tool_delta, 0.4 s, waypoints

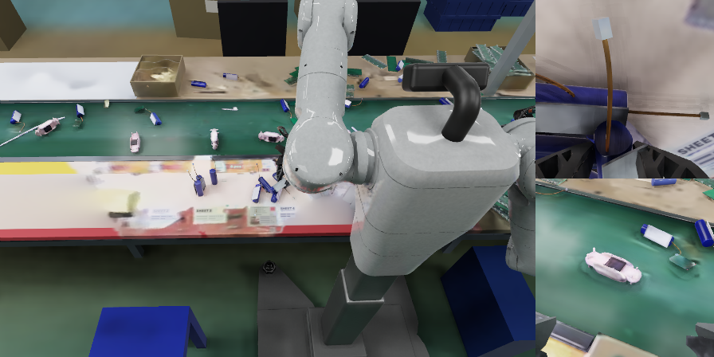R 699 738 783, -29 57 77, 93 -2 37, 79. L 49 850 670, -37 86 -35, 68 0 -73, 21. Camera 886, 0 78 63, 100 0 0

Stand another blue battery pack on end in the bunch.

L485499479499504497479
